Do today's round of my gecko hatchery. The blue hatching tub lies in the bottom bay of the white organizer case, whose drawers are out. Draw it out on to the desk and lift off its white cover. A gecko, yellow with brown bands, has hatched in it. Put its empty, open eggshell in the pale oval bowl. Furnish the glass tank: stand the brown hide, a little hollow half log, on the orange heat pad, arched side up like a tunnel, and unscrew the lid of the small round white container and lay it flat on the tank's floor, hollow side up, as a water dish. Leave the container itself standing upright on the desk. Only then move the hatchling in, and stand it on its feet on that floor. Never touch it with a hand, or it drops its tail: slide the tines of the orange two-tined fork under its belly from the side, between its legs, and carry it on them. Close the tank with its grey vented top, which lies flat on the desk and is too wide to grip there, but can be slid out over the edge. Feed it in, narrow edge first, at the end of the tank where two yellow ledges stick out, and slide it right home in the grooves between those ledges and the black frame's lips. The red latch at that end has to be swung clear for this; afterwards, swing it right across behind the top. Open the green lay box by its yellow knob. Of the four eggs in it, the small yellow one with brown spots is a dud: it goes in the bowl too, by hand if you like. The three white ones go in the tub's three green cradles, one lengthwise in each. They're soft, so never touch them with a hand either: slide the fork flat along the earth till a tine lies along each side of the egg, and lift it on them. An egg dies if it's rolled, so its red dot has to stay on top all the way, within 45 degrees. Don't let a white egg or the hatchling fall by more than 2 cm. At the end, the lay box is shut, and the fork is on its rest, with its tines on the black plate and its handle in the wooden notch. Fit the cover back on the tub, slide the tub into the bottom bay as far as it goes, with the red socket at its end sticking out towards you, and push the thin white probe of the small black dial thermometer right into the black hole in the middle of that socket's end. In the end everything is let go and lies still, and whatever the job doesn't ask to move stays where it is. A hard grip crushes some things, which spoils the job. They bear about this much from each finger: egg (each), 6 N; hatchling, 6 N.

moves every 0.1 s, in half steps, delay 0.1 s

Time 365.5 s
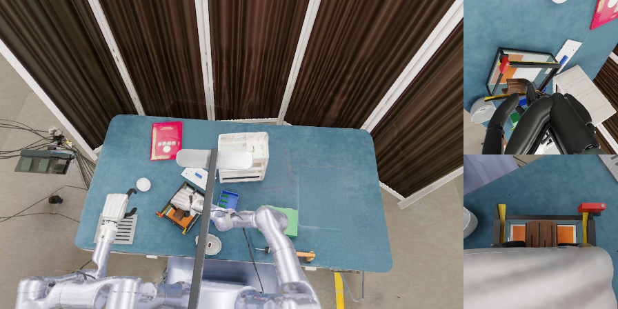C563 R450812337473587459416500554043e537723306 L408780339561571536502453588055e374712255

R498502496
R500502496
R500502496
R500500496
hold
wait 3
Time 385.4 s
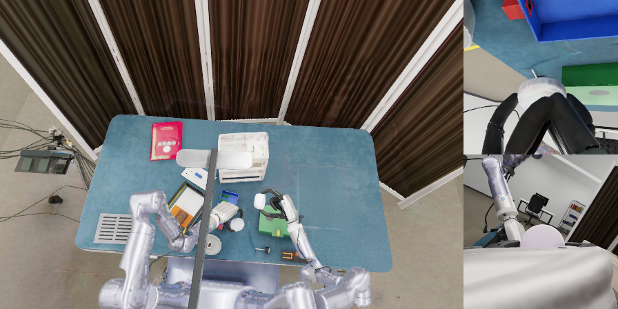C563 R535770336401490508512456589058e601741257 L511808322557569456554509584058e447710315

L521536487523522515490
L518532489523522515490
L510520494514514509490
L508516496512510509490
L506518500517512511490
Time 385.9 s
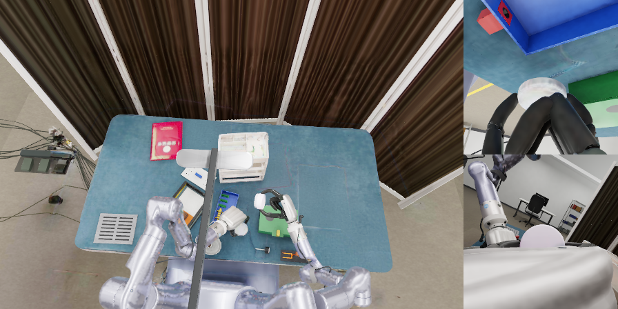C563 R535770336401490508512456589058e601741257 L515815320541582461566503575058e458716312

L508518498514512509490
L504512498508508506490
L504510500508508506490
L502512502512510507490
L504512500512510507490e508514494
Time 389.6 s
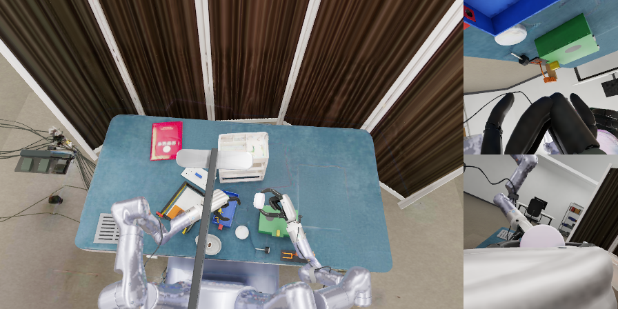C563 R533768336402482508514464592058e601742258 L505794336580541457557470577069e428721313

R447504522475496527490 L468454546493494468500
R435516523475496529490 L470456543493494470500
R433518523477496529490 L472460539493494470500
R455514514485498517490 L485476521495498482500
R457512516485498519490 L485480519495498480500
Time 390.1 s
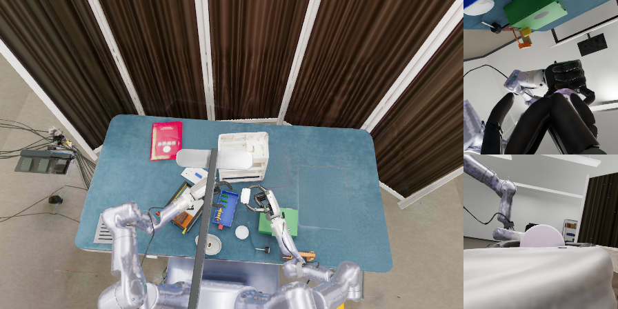C563 R519771341408462511517486598058e595747263 L498783346590516458545463581069e421726311

R449514522481496525490 L483470525491496472500
R453512512487496517490 L483482521495494482500
R465506512489498515490 L487486513495496484500
R465506514485498517490 L487484513493498480500
R463504512485496517490 L487486513495498482500
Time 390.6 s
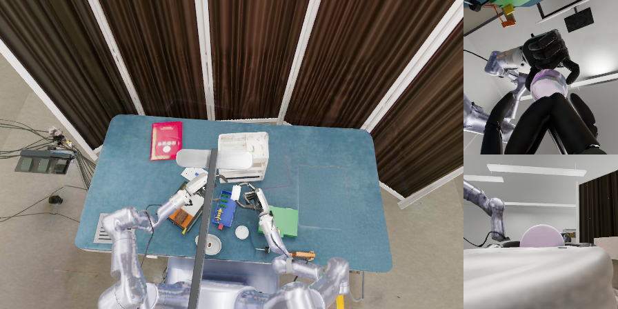C563 R510774346415449515516502599058e590752266 L494777351592494460534461585069e419731308

R474502507491498512490 L490492506497498488500
R478498505492498510490 L490496504498498490500
R480494505492498510490 L490498502495498488500
R480492503492498510490 L492498502498498490500
R482494503492498510490 L492498500498498490500
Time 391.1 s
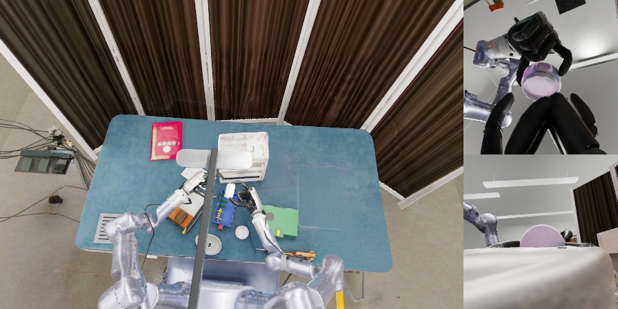C563 R505774347420443519514512598058e587753268 L492775352591483462529461587069e419736305

R484494503492498508490 L492498502498498490500
R484494503494498508490 L492500502498498492500
R484494503494498508490 L494500500498498492500
R488498501e495498514 L496500500
R492498498e497496512
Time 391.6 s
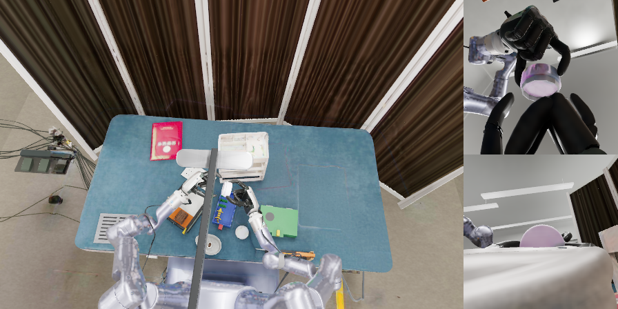C563 R502773348424439521512518598058e586754269 L490775353590476464525461588069e420740303

R496498498
hold
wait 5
L510496496
L520492491
L516492495
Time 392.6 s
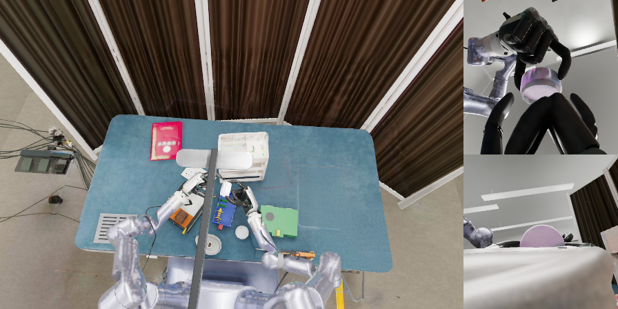C563 R502773348424439521512518598058e585753270 L492775351590476464525461588069e420740303

L512494497
L514494495
L516494493
L508496500
L506496500
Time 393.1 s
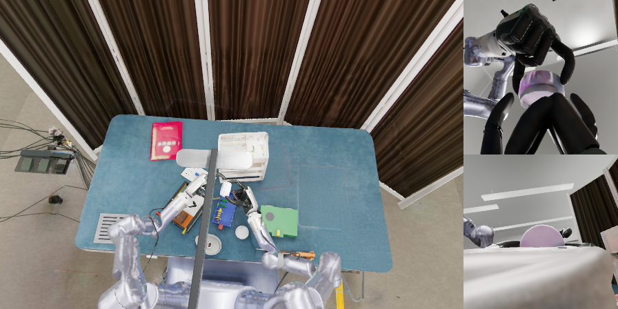C563 R502773348424439521512518598058e585753270 L495773350590476464525461588069e421738304

L510496498
L512494495
L512494495
L506496498502500500460
L502498500502500500460
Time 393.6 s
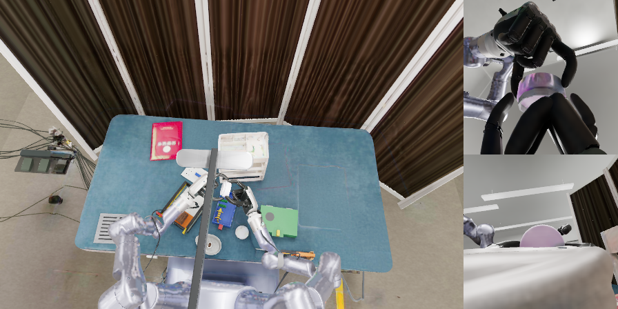C563 R502773348424439521512518598058e585753270 L497772349590476464525460588060e422738305

L500500502502500500460
L500500502502500500460
L500500502500500500460
hold
hold
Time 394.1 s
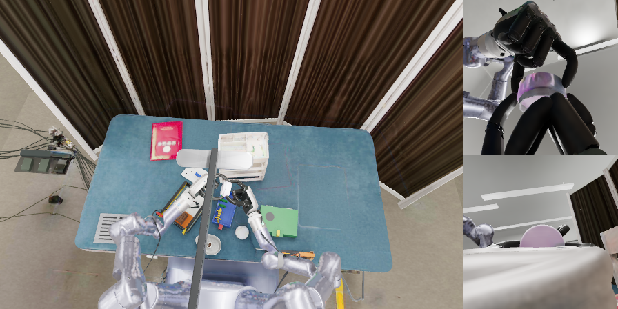C563 R502773348424439521512518598058e585753270 L498772349590476463525460588059e422738305

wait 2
R500502500500500500520
R500502500500500500520
R498500500500500500514
R500500500500500500505
R502500500
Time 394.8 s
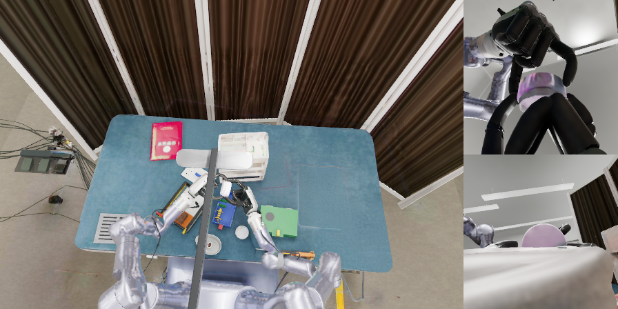C563 R502773348424439521512518598067e586753270 L497772350590476464525460588059e422738305

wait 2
R520514497
R538530492
R548538490
R543534488
R526520493 L490486500503500516490
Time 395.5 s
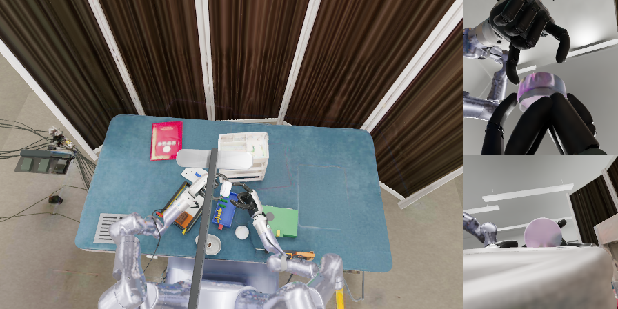C563 R509779346424438521511518598067e587753269 L498772349590476464525460588059e421734306

R510506498 L480470501505500530490
L456470510506500534490
L443484513506500534490
L432502511506498534490
L428512511505498530490
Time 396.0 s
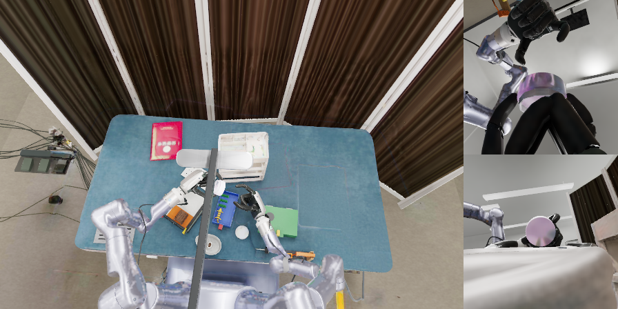C563 R510780346424439520512518598067e587753268 L487769350593504463536465586059e414717311

L444512509503500522490
L444518509505500520490
L438524507505500522490
L430528509503498524490
L432528509503498522490
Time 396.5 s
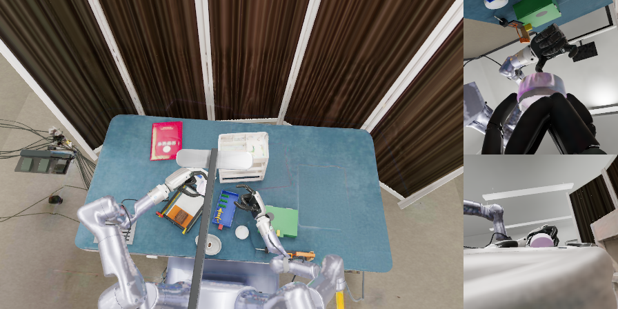C563 R511780346424439520512518598067e587752268 L472774352590524463543470585059e409709310

L432532509503498522490
L436532507503500522490
L436534507503500522490e475498487
L434536507505500520490e475502485
L434536507503498520490
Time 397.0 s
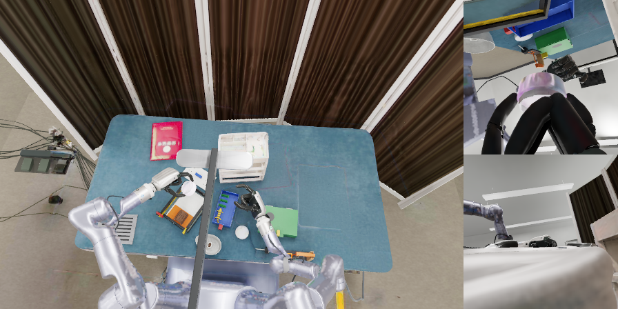C563 R511780346424439520512518598067e588752268 L456783354584542464548475584059e405708308

L438536507503498520490
L438538505503500522490
L438540505503500520490
L442542503503500520490
L442546503503500522490
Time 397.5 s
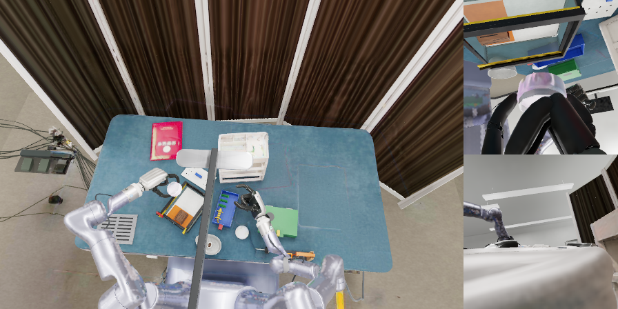C563 R511780346424439520512518598067e588752268 L440792356575557466552482583059e402710306

L442544503503500520490
L444546503503500522490
L446550503503500524490
L448548502503498522490
L454548502503498522490
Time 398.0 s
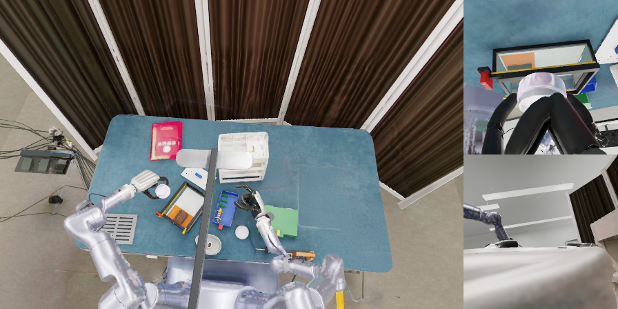C563 R511780346424439520512518598067e588752268 L426803358561573469555489583059e401714304

L464544502501500520490
L472538501501500516490
L476532501503500514490
L486520497500498508490
L494516498500498508490
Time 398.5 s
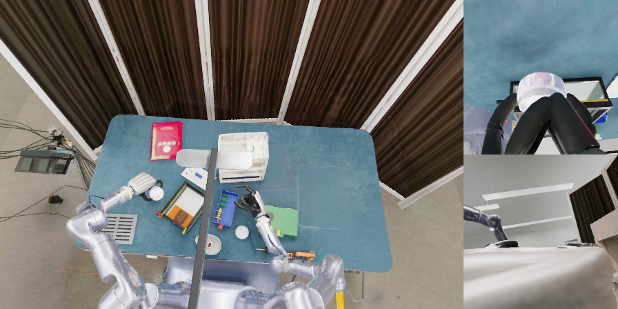C563 R511780346424439520512518598067e588752268 L419812358551581470556495583059e401717303

L496518500500500510490
L496516502500500508490
Re498496510 L496516500502500506490
Re498496510 L498516498500500506490
L498516498500498506490
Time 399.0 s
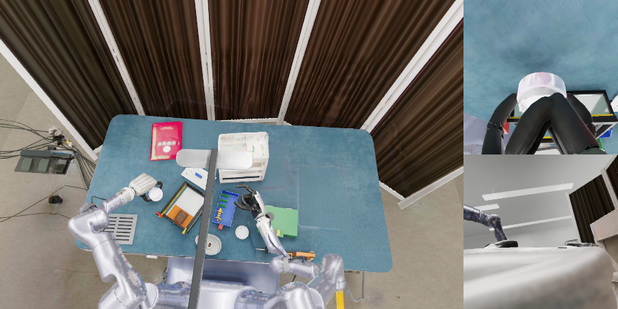C563 R511780346424439520512518598067e588752268 L418815358544585471556499583059e402718304

L498516500500498508490
L500512498
L502506500
hold
hold
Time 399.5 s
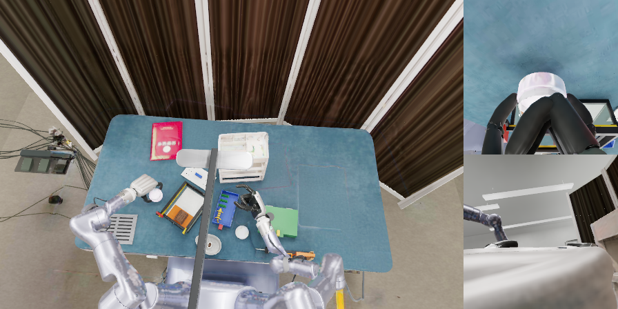C563 R511780346424439520512518598067e588751269 L418818358541587472556500583059e403719304

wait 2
R498496498505494486500 L498520498500500502490
R498490496511488473500 L498540498500500504490
R502496494513484469500 L500538494
R502504490513484469500 L502526496
R501516486513484469500 L500512498498500500515
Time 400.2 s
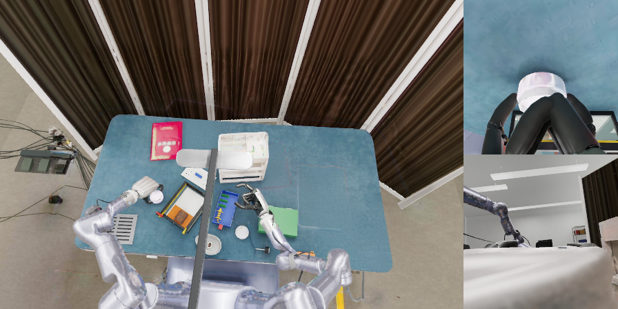C563 R511779345411455508505508600067e592745272 L417824359540587472556501583059e403722304

R503522482513484469500 L500506498498500500515
R505528480513484467500 L500482500500500502511
R505530480513484469500 L502464500
R505536478511484469500 L498452504
R505538476511484469500 L496452504
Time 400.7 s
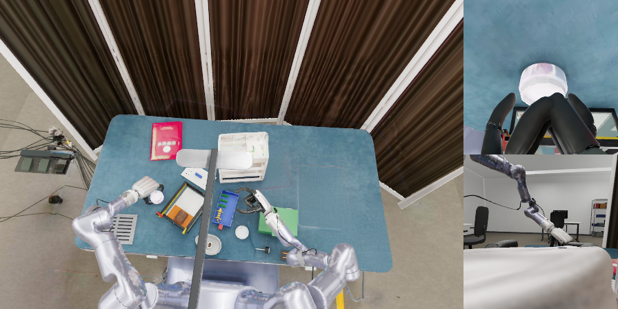C563 R512786339402481491491497600067e595739275 L418819358540587471556502583064e403719305

R507538476513484469500 L498470504
R507540476513484467500 L498488504
R507540474513484469500
R505538474513484471500
R507540474513484469500
